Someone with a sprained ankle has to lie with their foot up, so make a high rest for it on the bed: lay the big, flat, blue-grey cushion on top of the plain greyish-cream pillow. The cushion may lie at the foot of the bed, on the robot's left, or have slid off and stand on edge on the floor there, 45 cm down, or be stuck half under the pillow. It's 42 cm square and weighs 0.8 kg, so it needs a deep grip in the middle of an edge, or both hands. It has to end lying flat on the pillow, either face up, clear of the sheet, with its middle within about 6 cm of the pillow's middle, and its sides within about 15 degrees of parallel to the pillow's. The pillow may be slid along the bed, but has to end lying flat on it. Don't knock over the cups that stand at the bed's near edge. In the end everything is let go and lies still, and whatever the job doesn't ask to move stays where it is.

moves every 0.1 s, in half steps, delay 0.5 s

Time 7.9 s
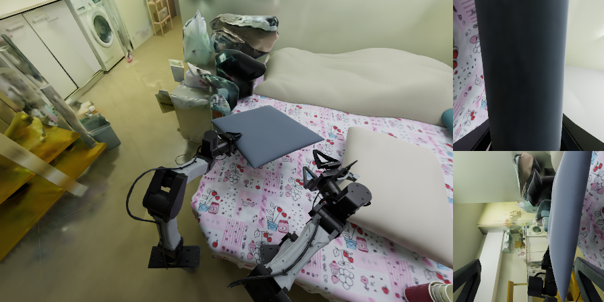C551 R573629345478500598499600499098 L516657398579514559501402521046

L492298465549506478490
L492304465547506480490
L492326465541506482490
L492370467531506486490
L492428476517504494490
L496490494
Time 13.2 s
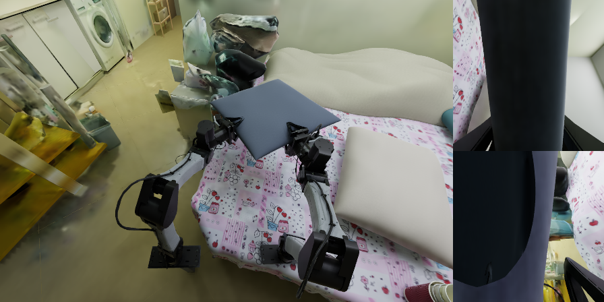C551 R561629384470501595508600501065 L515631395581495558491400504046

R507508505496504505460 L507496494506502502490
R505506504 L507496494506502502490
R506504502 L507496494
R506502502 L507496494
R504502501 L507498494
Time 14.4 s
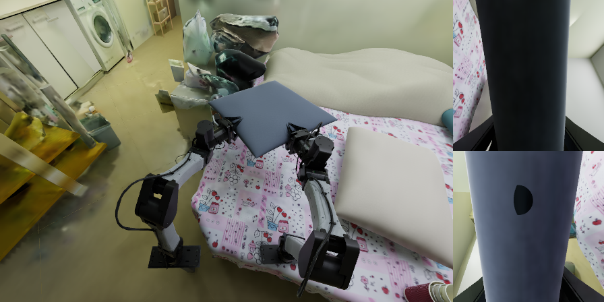C551 R561628385471502596505600500048 L515630396581494559492400501046

L502500494
L501500496
L501500496
L501500496
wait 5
R498500499 L501504498
R498498499 L501510498
R498492499 L501518498498502499528
R498488499 L501526498498502499528
R498484499 L497532497496502500540
R495466496514496486490 L489556500481500499521
R505450487520498482490 L458556488475498499515
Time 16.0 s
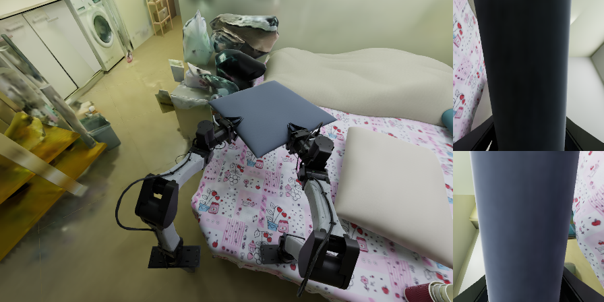C551 R561629385472503596504600498048 L515630396581494559492400500046

R517438479524502483490 L426558480470494499505
R546434464525508486490 L395556476470488499500
R581428452528518487490 L375562484468482500500
R619428437528532487490 L382574506463478501500
R626418425532534489490 L400608530452476501500
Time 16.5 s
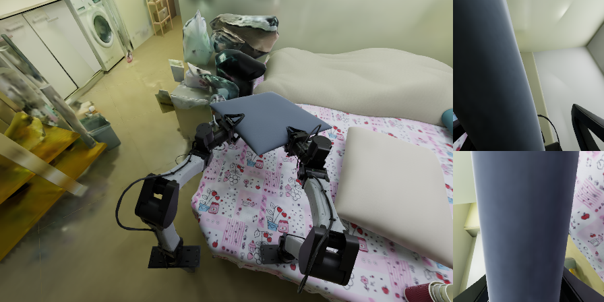C551 R562635386473512596496599487048 L515629392583488555494401488095

R616392412539530487490 L439650558439480502500
R599372405545522483490 L457664578433480502500
R583362403547514480490 L464650581434478500500
R572364408545510477490 L465646583436476499500
R565376410539506477490 L464644582436476499500
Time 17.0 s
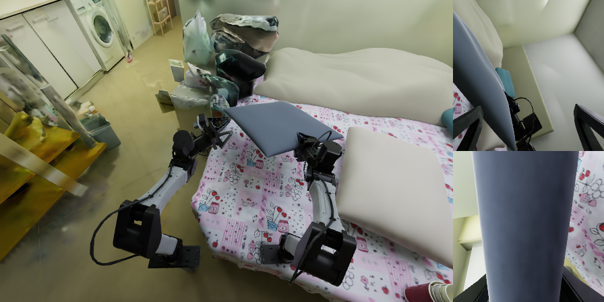C551 R579643382487519597494598480048 L500616375585479549492404473099

R564388413535506477490 L464642582437474497500
R563400421530504477490 L471628575443478497500
R564412428528506479490 L480600563454482497500
R570422431523508479490 L484566545469486497500
R577418429521510478490 L490534526484490498500
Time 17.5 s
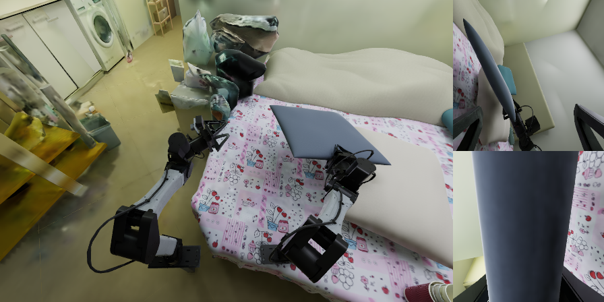C551 R614643367522516596489598487048 L498618373586482548494403475099

R582414427521512474490 L495516513492494499500
R588404427520514471490 L497508507
R595408427517518472490 L500506504
R597410426515520472490 L502504501
R589414432515518472490
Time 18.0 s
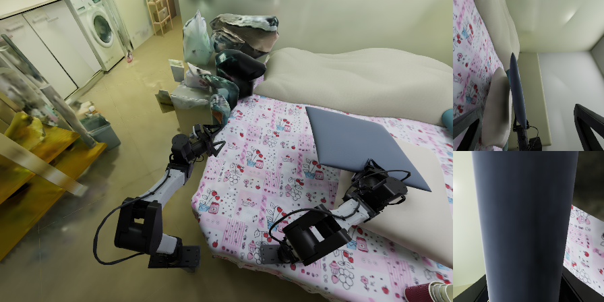C551 R639645349543511590487599494048 L494634381582494557495400497099

R586426433513518473490
R573436438511518476490
R566444442510518480490
R546446454509514482490
R532448461508512484490
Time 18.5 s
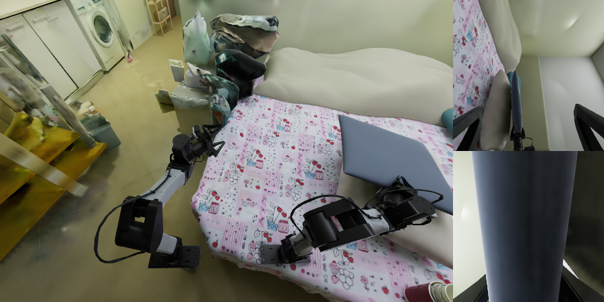C551 R663650334559509580489599497048 L494635383580496559494400500099

R517442472510508487490
R511440478510506487490
R508438479510506487490
R508438479510506487490
R508438479510506487490
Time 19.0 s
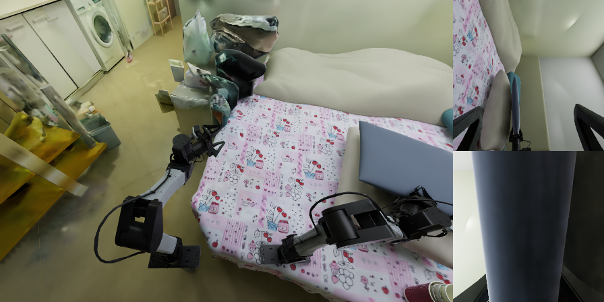C551 R676653326566505575494600498047 L494636383580496559494400501099

R508438479510506487490
R505438483510506487490
R502438490508502486490
R494440504504496484490
R487442516501490481490
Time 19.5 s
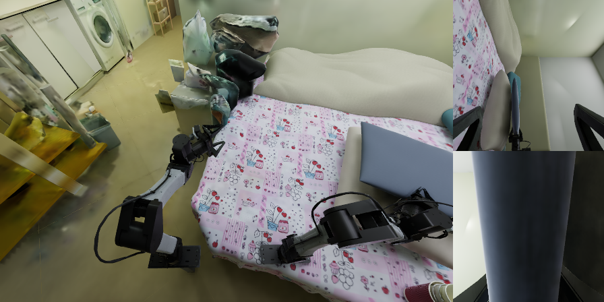C551 R677653325567505574494600499047 L494636383580496559494400501099

R482444523500486483490
R481454521499488487490
R481470516499490491490
R484480509498494493490
R487480506498498493490
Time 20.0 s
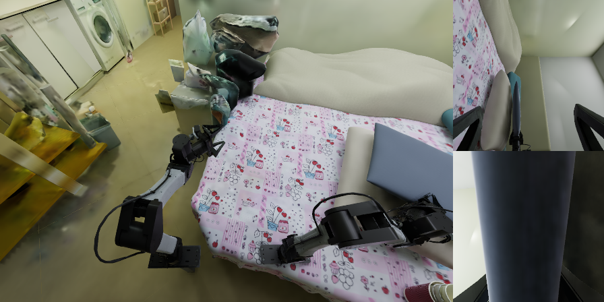C551 R681652319574504567492600503047 L494636383580496559494400500099

R490482503
R496488500
hold
R503508497
R503512497
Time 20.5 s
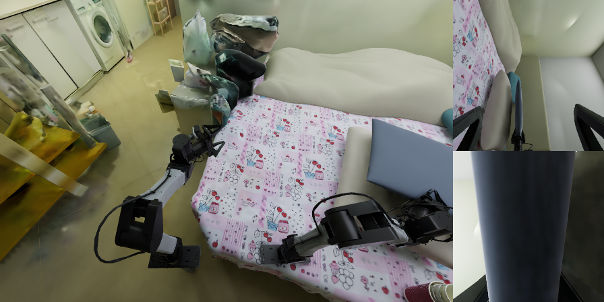C551 R680648321570500571496600503047 L494636383580496559494400500099

R503512499
R503512499
R503512499
R503512499
R503512499
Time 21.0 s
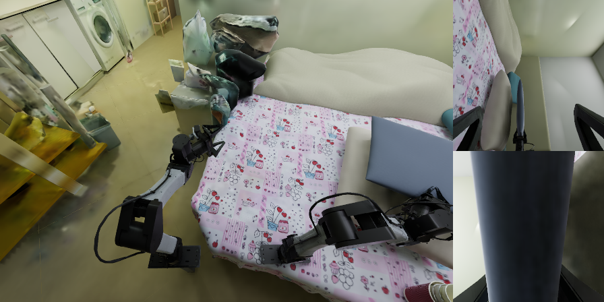C551 R678644322569498572500600503047 L494636383580496559494400500099

R503512499
R499514502
R499514504
R493522512500498504490
R486530518500496504490
R486542520498496506490
R486554518497496507490
R490566509495498509490
R497574503494500510490
R501580498491500512490
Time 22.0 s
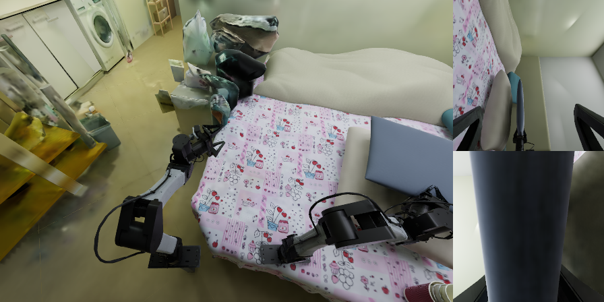C551 R678644323569497572501600502047 L494636383580496559494400500099

R503588497490500513490
R505586498493500512490
R504580500495500513490
R504566500494500515490
R503554499492500514490
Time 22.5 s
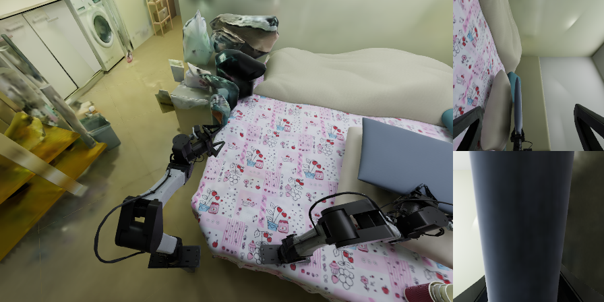C551 R675649326567499574501600501047 L494636383580496559495400500099

R503548499490500515527
R503548499486500518527
R503548499483500517522
R504546500482500514500
R495538485485500511500
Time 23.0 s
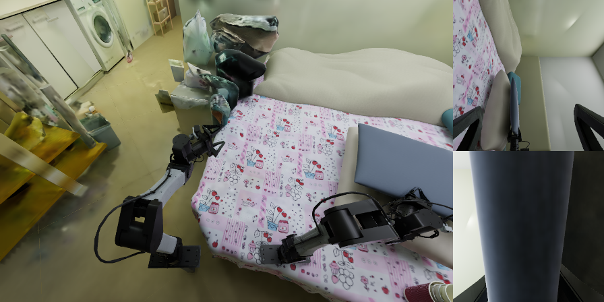C551 R675655326567502574500600498047 L494636383580496559495400500099

R487534472487500510500
R468530445490500509513
R453528417492500510513
R440538395493500512514
R433548397494496515509
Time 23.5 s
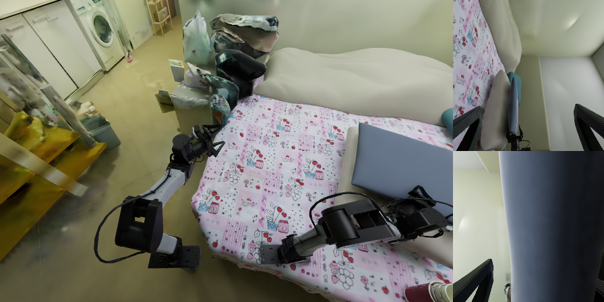C551 R675656326567509574494600493073 L494636383580496559495400500099

R441558426495492517508
R449560450496490516500
R463562479498488516500
R472566494500488517500
R481568499499490519500
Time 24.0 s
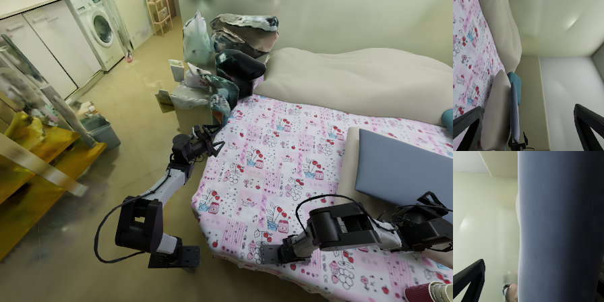C551 R669649313570509571497599490092 L494636383580496559495400500099

R484570498501492520500
R486568499501494520500
R486568497501494520500
R490558498500494517500
R496540499500496511500
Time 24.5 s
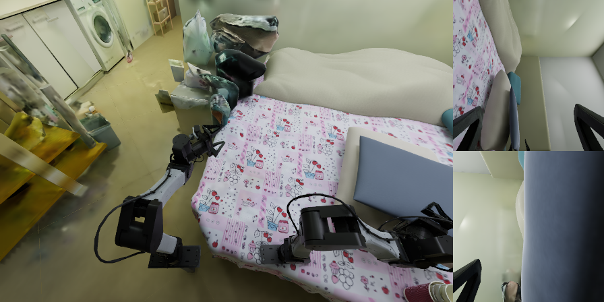C551 R664647304570509571498599489098 L494636383580496559495400500099

R501530498501498509500
R503528497501500509500
R503524497501500509500
R503520499502502507500
R503516499
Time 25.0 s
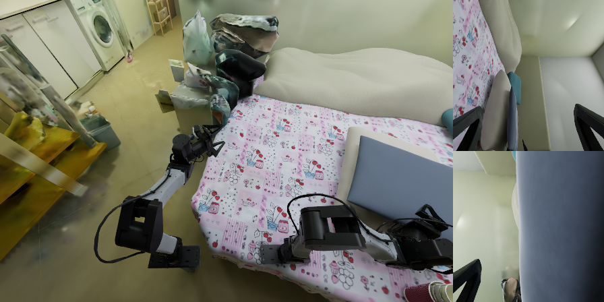C551 R661652304567513573494599488098 L494636383580496559495400500099

R503512499
R503510499
R503506499
R503506499
R503502499
